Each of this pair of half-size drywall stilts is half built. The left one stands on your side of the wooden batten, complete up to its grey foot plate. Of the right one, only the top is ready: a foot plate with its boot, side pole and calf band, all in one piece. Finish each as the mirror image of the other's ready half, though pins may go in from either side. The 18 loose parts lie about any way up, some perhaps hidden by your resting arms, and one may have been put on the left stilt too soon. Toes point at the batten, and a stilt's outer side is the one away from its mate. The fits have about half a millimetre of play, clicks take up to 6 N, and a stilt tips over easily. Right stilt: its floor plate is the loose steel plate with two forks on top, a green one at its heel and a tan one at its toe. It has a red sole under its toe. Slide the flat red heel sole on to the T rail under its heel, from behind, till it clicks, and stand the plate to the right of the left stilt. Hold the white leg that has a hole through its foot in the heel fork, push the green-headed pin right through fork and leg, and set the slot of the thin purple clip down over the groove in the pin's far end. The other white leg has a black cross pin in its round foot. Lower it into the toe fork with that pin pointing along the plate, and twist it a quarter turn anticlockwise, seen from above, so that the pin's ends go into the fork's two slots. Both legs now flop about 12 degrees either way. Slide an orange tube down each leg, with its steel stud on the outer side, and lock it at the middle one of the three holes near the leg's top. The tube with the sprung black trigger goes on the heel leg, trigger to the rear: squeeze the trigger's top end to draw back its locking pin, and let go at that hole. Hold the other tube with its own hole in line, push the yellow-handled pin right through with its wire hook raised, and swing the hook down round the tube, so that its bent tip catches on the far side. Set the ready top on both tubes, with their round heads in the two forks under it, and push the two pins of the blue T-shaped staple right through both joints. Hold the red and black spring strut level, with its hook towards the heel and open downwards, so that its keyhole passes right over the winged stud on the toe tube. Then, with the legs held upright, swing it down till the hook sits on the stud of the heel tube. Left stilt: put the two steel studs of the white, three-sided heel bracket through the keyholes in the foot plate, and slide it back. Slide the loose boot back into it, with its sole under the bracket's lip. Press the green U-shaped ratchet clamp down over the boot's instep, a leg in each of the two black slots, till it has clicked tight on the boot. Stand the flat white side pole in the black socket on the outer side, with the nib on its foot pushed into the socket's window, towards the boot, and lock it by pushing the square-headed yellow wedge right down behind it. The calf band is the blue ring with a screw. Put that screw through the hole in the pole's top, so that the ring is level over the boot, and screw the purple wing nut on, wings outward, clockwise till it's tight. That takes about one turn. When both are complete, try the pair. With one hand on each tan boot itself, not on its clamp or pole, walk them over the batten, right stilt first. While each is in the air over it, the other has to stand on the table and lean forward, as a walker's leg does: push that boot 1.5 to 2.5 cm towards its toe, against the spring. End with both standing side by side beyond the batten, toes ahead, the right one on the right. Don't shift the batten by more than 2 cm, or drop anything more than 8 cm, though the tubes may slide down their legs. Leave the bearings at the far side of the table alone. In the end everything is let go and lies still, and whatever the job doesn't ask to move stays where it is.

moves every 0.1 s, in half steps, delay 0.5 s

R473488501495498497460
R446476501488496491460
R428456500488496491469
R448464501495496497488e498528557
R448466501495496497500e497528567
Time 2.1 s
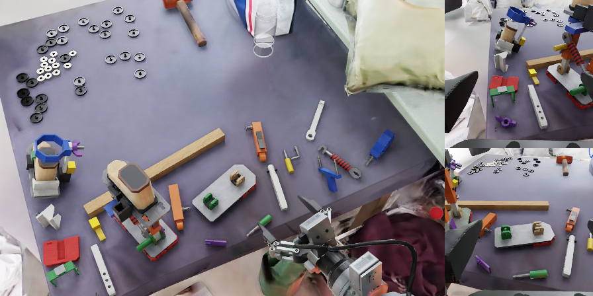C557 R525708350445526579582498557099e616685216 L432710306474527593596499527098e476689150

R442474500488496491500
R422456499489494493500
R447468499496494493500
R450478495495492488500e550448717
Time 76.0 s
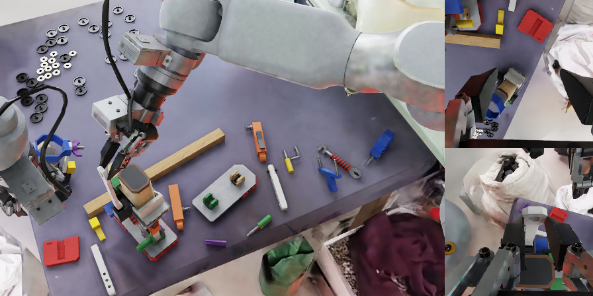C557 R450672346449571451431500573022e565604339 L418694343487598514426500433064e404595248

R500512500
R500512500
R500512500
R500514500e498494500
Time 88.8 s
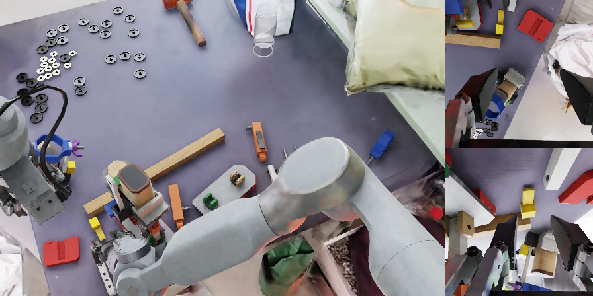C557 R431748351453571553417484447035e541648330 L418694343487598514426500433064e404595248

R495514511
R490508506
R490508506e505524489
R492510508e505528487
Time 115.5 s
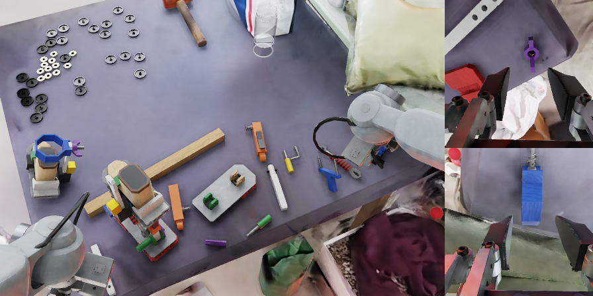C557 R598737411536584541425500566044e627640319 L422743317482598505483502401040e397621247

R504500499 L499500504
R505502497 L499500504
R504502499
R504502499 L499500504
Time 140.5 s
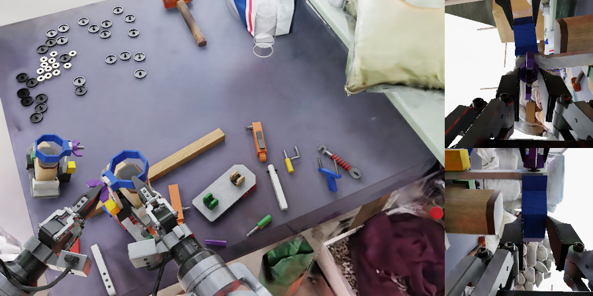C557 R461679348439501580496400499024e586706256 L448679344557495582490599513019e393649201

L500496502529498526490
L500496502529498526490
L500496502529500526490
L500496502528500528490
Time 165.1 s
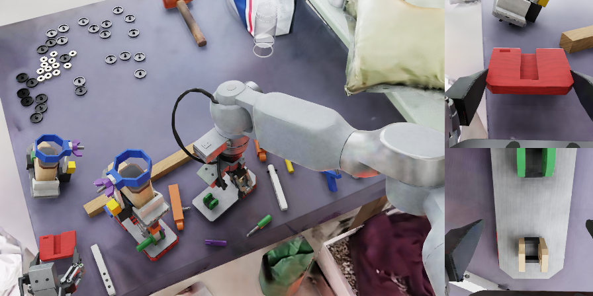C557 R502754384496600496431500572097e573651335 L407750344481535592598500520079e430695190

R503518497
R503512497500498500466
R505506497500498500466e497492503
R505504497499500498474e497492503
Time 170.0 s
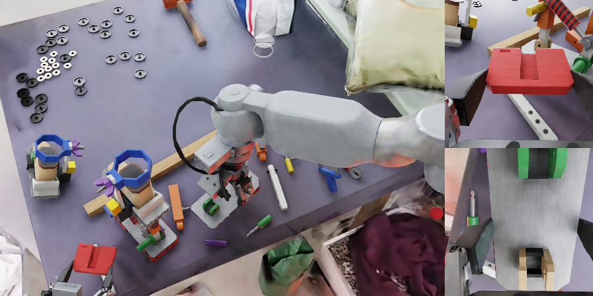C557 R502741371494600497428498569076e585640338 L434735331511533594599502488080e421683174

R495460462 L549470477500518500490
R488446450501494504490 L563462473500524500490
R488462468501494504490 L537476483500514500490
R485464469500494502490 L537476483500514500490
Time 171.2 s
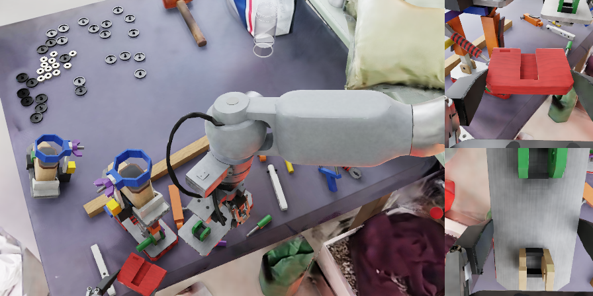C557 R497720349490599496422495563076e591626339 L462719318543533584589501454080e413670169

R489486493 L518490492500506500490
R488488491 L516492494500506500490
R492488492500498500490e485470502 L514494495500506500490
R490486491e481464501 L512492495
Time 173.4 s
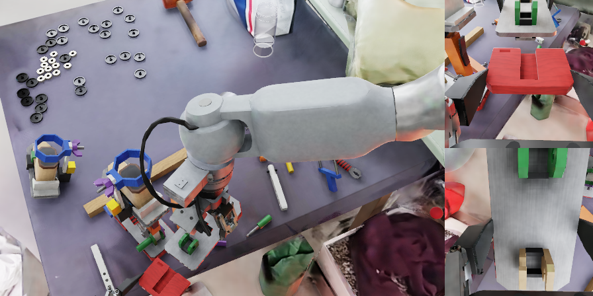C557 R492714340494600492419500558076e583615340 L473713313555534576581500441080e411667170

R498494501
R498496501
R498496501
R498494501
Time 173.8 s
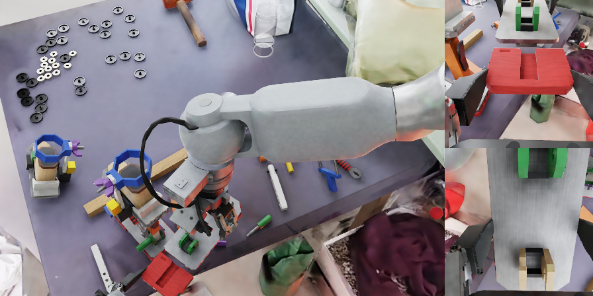C557 R492714340494600492419500558076e583615340 L474713315556534576581500441080e411670172

R498494501
R498496501
R498496501
R498494501 L501500502
R498494501 L503500505
R498496500 L505500505
R498496500 L505502505
R498494501 L503498505
R498494501 L503494505
R498496501 L505496505
R498496501 L506496508
R498494501 L507498506
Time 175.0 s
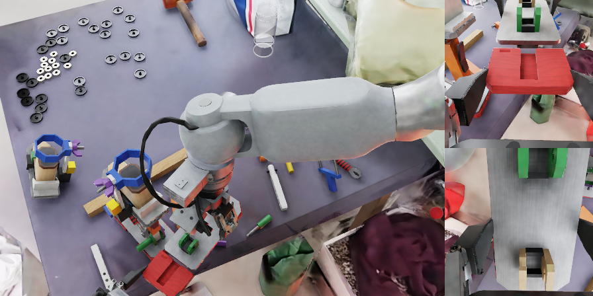C557 R492714340494600492419500558076e583615340 L474713316556534576581500441080e412671173

R498494500 L506498508
R498496500 L506498508
R498496501 L504500507
R498496501 L504500507
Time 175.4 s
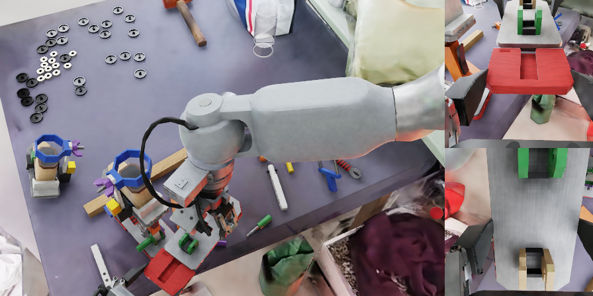C557 R492714340494600492419500558076e583615340 L475712317555534576581500441080e412672174

R498496501 L504500507
R498496500 L504500507
R498496500 L504500507
R498496501 L503500505
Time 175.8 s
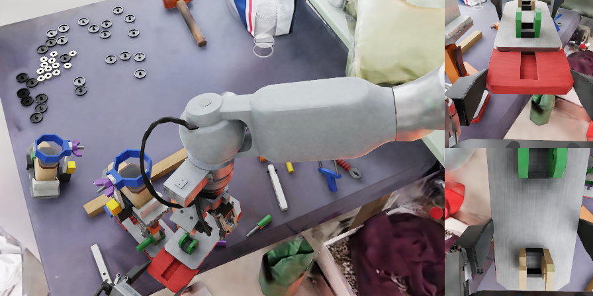C557 R492714340494600492419500558076e583615340 L476712318556534576581500441080e413674175

R498496501
R498496500
R498496500
R498496501
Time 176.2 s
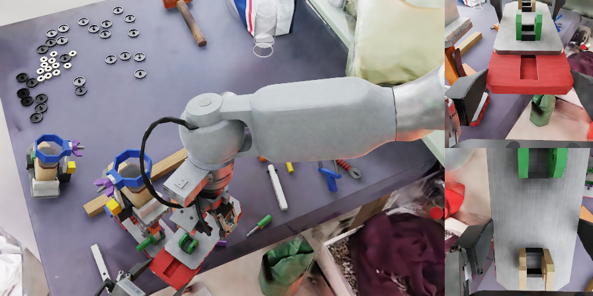C557 R492714340494600492419500558076e583615340 L477712320556534576581500441080e413675176

R498496501
R498496500
R498496500
R498496501 L503500503
R498496501 L506500508
R498496500 L508500510
R498496500 L508500510
R498496501 L507500512
R498496501 L506500510
R498496500 L506500510
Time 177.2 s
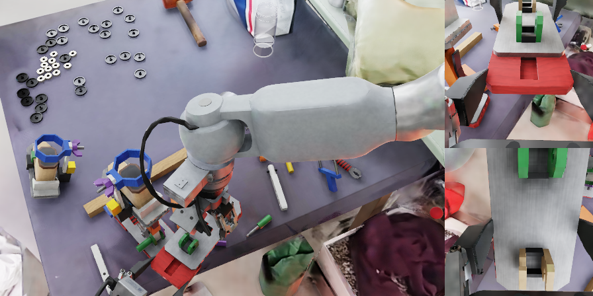C557 R492714340494600492419500558076e583615340 L478712321555534576581500441080e414676177

R498496500 L508500510
R498496501 L508500510
R498496501 L508500510
R498496500 L507500512
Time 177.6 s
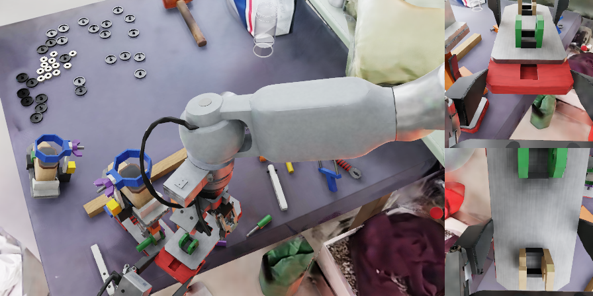C557 R492714340494600492419500558076e583615340 L479712323555534576581500441080e415678179

R498496500 L508500510
R496496499 L508500510
R496496499 L508500510
R498496500 L508500510
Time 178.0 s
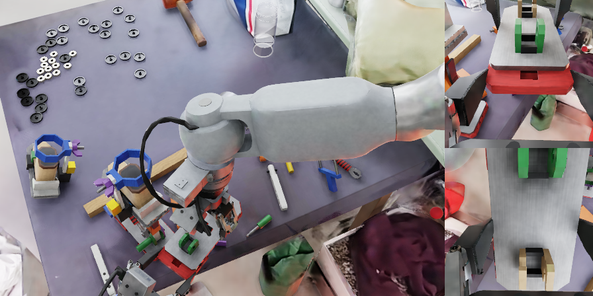C557 R492714341494600492419500558076e583615340 L481712325555534576581500441080e415680181

R496496499 L508500510
R496496499 L510500511
R497496497 L508500510
R496494493 L510498511
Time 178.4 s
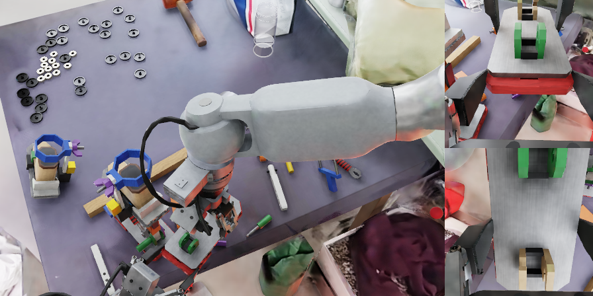C557 R492714341494600492419500558076e583615340 L482712327555534576581500441080e416682183

R494494490 L512498511
R493494488 L512498511
R489492485 L514496512502500499490
R488492482 L500500500500500500490
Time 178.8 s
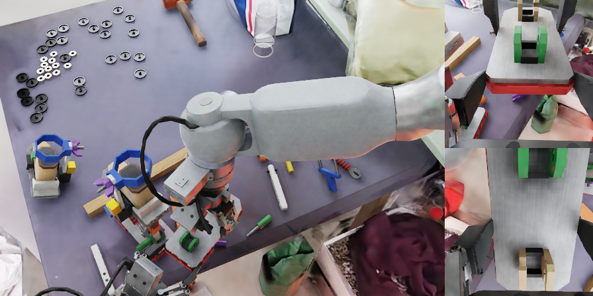C557 R493714342494600493419500559076e583615340 L483713329555534576581500441080e417684185

R487492478 L500500500
R487492478
R488492481
R488492481
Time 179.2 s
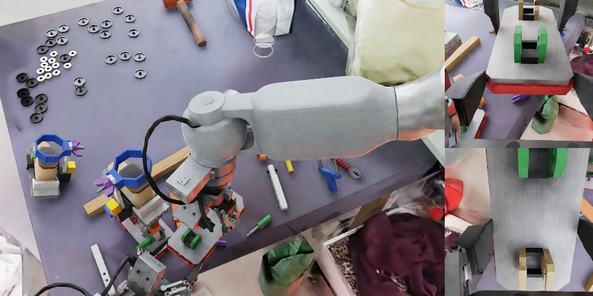C557 R493714343495600494420499560076e583615340 L484713331555535576581500441080e418685187

R488492481 L496498493
R488492481 L489500485
R488492482 L491500487500500500516
R492494490 L495502495500500500516
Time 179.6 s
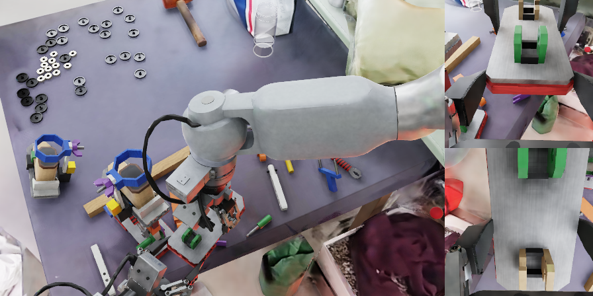C557 R493714343495600494420499560076e583615340 L484713331555535576581500441080e418685187

R497496495 L496500499500500500513
L499502498
L499502498
hold
hold
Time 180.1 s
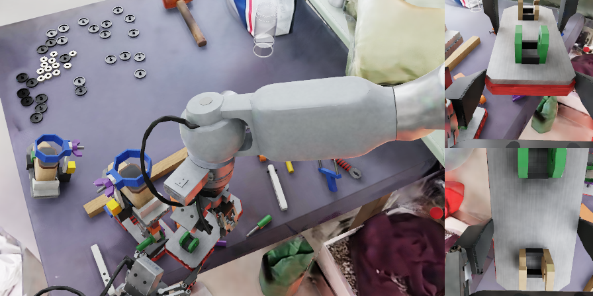C557 R492714341494600492419500559076e583615340 L483713329555534576581500441086e417684186

L487496484
L480490474
L482486475
L496488484
L495492486
L493492486
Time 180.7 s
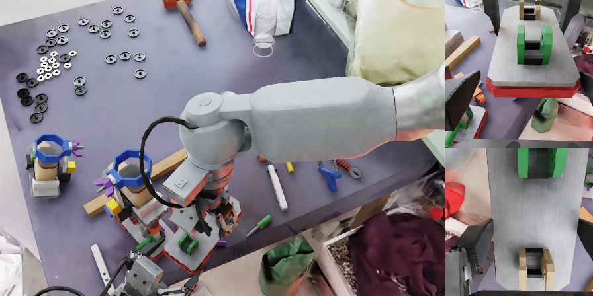C557 R492713340494599492419500558076e583615340 L483713329555535576581500441094e417683185

L491492485
L495490488
L495492488
L495492488
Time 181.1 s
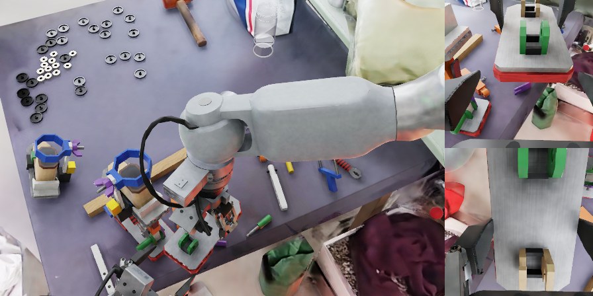C557 R492713340494600492419500558076e583615340 L479712325555535576581500441094e414679181

L495494488
L498494493
L501498496
hold
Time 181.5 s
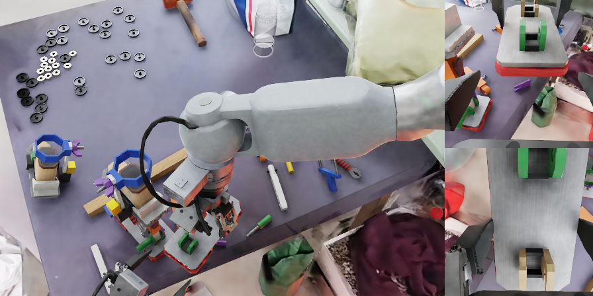C557 R492713340494600492419500558076e583615340 L477710322555535576581500441094e413677178

hold
hold
hold
R509512523503486505490
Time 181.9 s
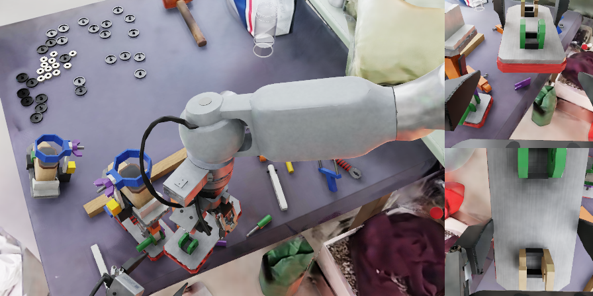C557 R492713340494600492419500558076e583615340 L476710321555535576581500441094e412675177

R519524548504472507490
R526538560503474505490
R525546556501476502490
R518540544501482502490
R516544543500488500490
R513552547500486500490
R515554547500488498490
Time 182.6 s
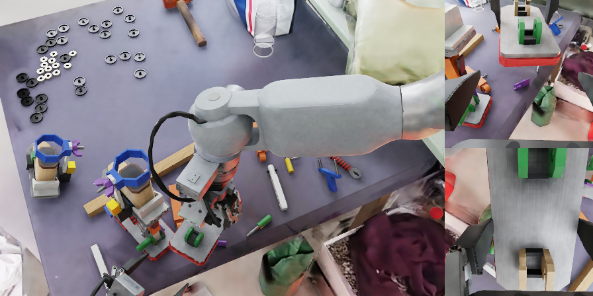C557 R493715347491599493412495547076e585616340 L477710320555535576581500441094e412675177

R513554545499490496490
R511558546497490495490
R511556544497492495490
R515556547499492496490
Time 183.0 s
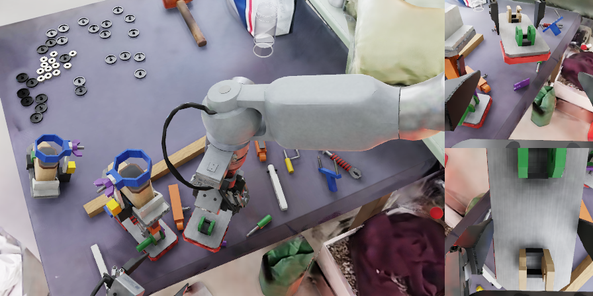C557 R497723357490599493406493534076e585619340 L477710320555535576581500441094e412675177

R511556546499490498490
R510552542499492498490
R510536527
R507528522499496498490
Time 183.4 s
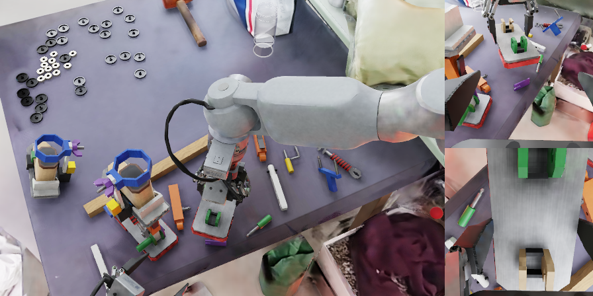C557 R499733366493599492403495526076e580623341 L477710320555535576581500441094e412675177

R505528520499494498490
R507530520
R508526517499498498490
R505520512499496498490
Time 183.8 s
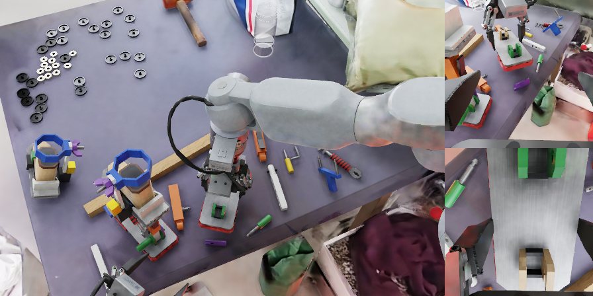C557 R500742374495599491402497520076e574629341 L477710320555535576581500441094e412675177

R504518509
R506516510
R506516508500498498490
R504516507500496498490
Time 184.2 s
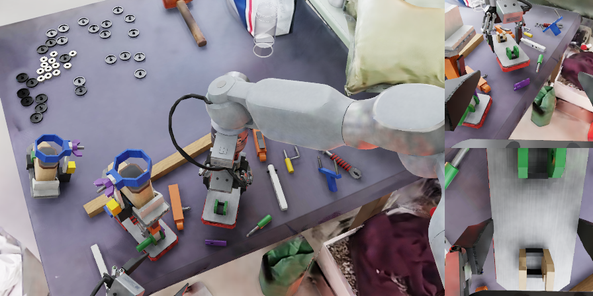C557 R501747378496599490401498517076e570632340 L477710320555535576581500441094e412675177

R501514504
R501510502
R502506500
R503506497
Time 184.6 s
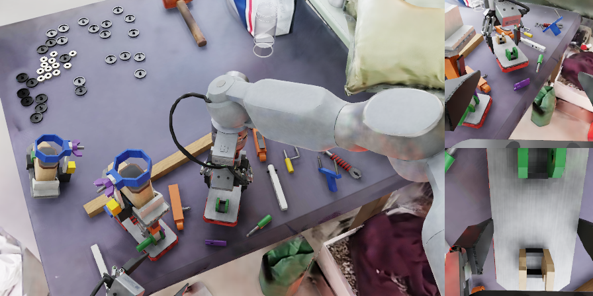C557 R502749381497599490401499515076e567634340 L477710320555535576581500441094e412675177

R503506497
R503506497
R501506496
R501506496
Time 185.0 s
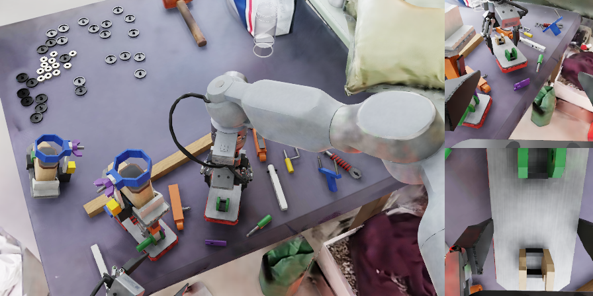C557 R502751382497599490401499514076e565635339 L477710320555535576581500441094e412675177

R503506497
R503514497
R503524497
R503530495497498497490
R503530495
R503530497
R504530499
R505520497498500500514
R503508497498500500512
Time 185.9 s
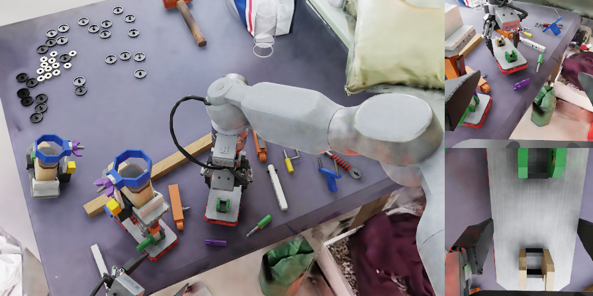C557 R502753382498599490401499514076e565636339 L477710320555535576581500441094e412675177

R502504499500500500510
R503506497
R503506495
R505506495
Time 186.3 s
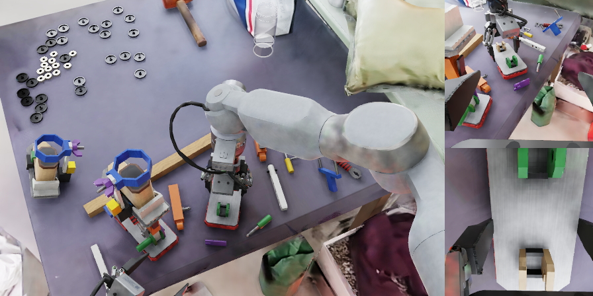C557 R502758382498599488401500513077e562639338 L477710320555535576581500441094e412675177

R503508495
R504480499
R506454501
R517442504510494501460
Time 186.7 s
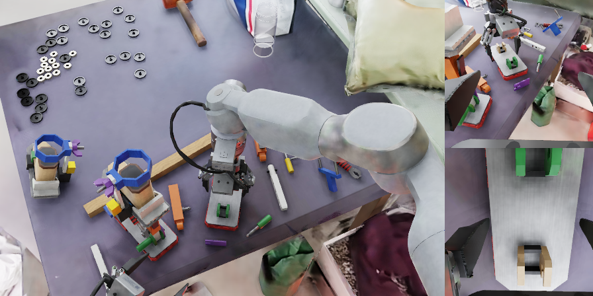C557 R501758382498599488401499514087e562640338 L477710320555535576581500441094e412675177

R531448500520490501460
R545458487525486500460e600454505
R547462479529482499477e600462496
R543468476529482501489
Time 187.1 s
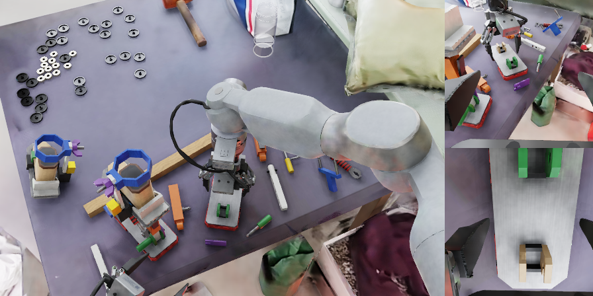C557 R502755382498599488401500514087e564637339 L477710320555535576581500441094e412675177

R542472473529480501500
R550490475529482499500
R550502475529482499500
R550518475527482499500
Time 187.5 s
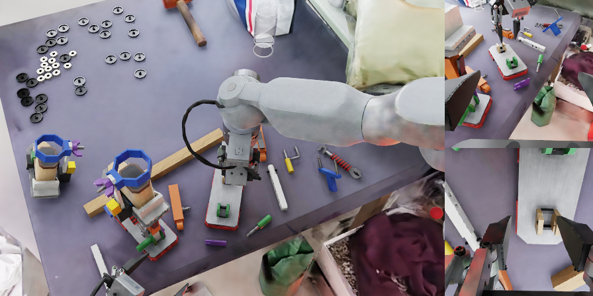C557 R509743386498600506400498508043e579627340 L477710320555535576581500441094e412675177

R552530476527484499500
R549540477525486500500
R546546474519488499500e539526483
R541542477515490498500
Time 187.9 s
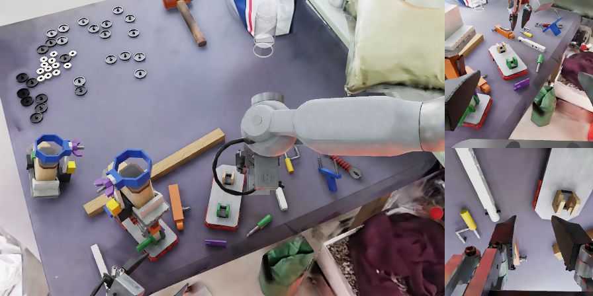C557 R518736386495595530400496496036e596622338 L477710320555535576581500441094e412675177

R524530479506494500500
R519528482504496499500
R519524488509494498500
R525530484507494498500
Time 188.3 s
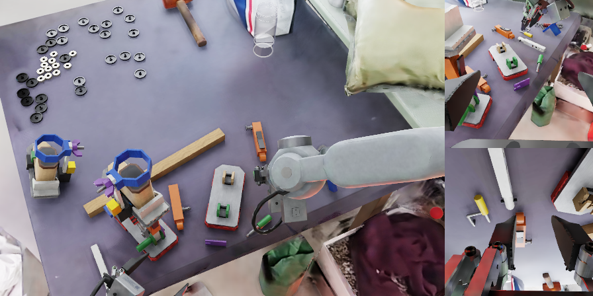C557 R526739386490586550401497485036e606622334 L477710320555535576581500441094e412675177

R523528483505496497500
R520524486504496499500
R518524486504496499500
R522524487505496497500
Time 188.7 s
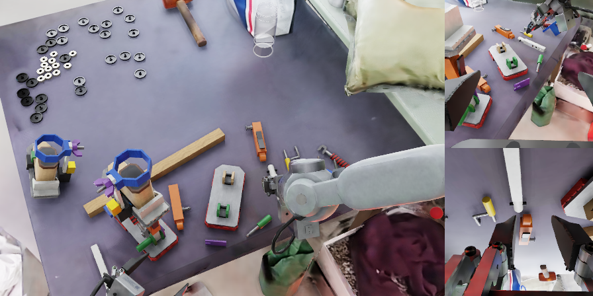C557 R530742385487581557402498480036e610625332 L477710320555535576581500441094e412675177

R516522486
R514518487
R507514489
R507512489
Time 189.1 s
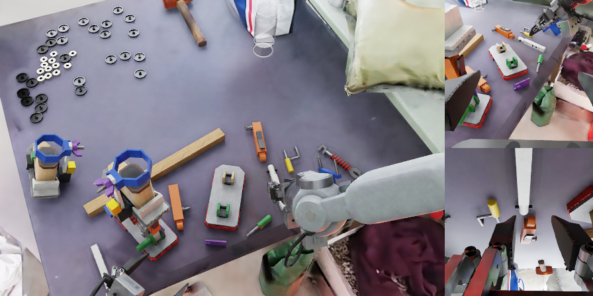C557 R533744385485578561403499477036e611627331 L477710320555535576581500441094e412675177

R507512489
R507512489
R507512489
R507512489
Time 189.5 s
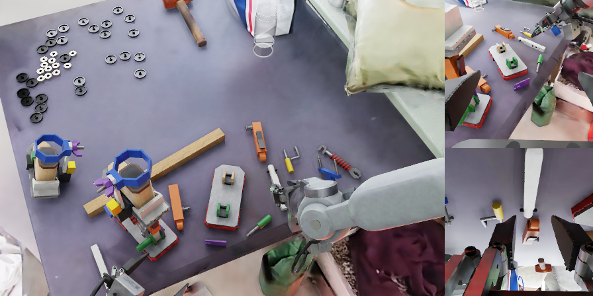C557 R534746384485576563403501476036e612628331 L477710320555535576581500441094e412675177

R504510493
R501506496
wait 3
R499520506500500502500
R497534512
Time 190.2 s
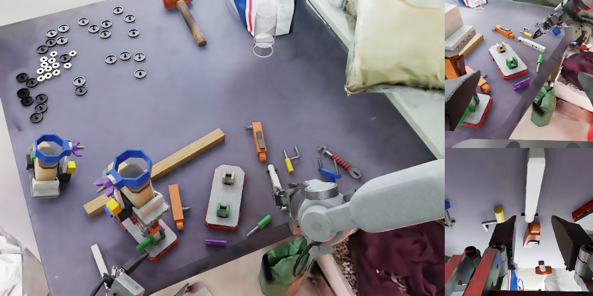C557 R535747383485577562403501476036e612628331 L477710320555535576581500441094e412675177

R503528511
R501522513
R496520516501502502500
R496518516
R497512512
R498508510
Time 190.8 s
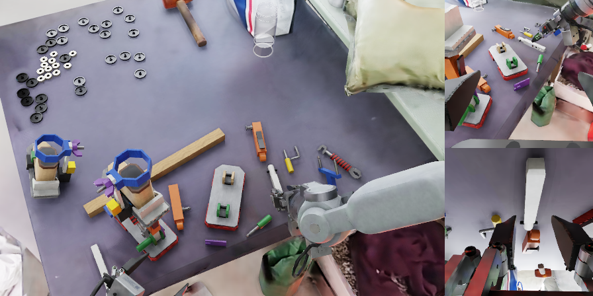C557 R535751384485577562403500476036e610630332 L477710320555535576581500441094e412675177

R496508509
R497510512
R497510514
R497508512
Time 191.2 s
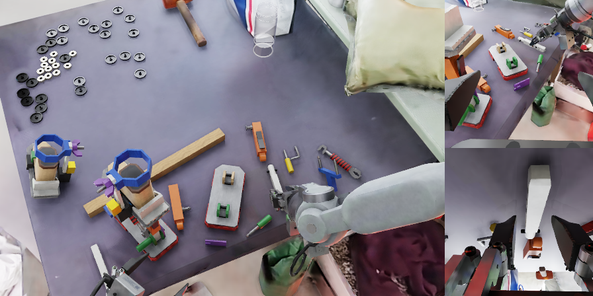C557 R534755386484577562403500476036e608632332 L477710320555535576581500441094e412675177

R499502506500500500470
R500500502500500500470
R498500501500500500479
R498498501500500500492
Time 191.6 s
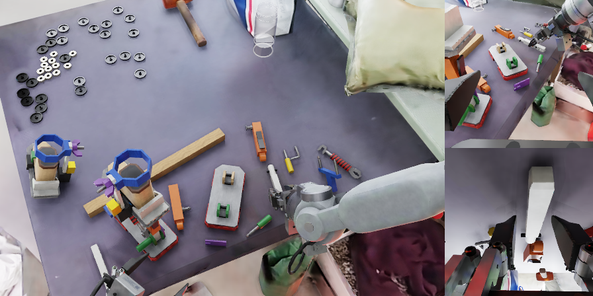C557 R534757388484577562403499476036e607634333 L477710320555535576581500441094e412675177

R498498501500500500492
R500498500500500500492
R500498500
R500498502
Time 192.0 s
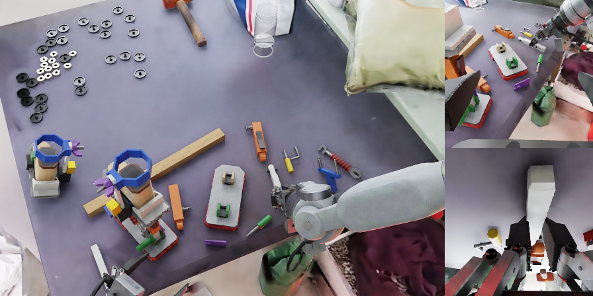C557 R534758389484577562403499476015e606634333 L477710320555535576581500441094e412675177

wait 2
R498470501498502501490 L492508500500508515460
R496440501495504503490 L484518500501518527460
R484434506489514512490 L475520502502522532460
R476448504482522520490 L475526502502522532470
R476456506480524522490 L475526502502522532482
